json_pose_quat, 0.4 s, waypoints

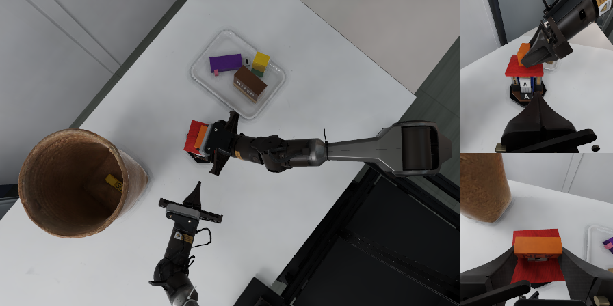R 445 11 148, 69 27 -67, 35 -94 -2, 60. L 379 119 143, 38 -85 -37, -92 -40 -2, 0. Camera 335 44 938, 5 -6 -100, -77 -64 0
{"right": {"position": [0.445, 0.011, 0.148], "rotation": [0.080, -0.900, -0.161, -0.398], "gripper": 0.060}, "left": {"position": [0.379, 0.119, 0.143], "rotation": [0.302, 0.690, -0.458, 0.473], "gripper": 0.000}}

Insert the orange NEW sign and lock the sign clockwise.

{"right": {"position": [0.444, 0.012, 0.152], "rotation": [0.042, -0.910, -0.081, -0.405], "gripper": 0.019}, "left": {"position": [0.374, 0.126, 0.146], "rotation": [0.301, 0.693, -0.457, 0.469]}}
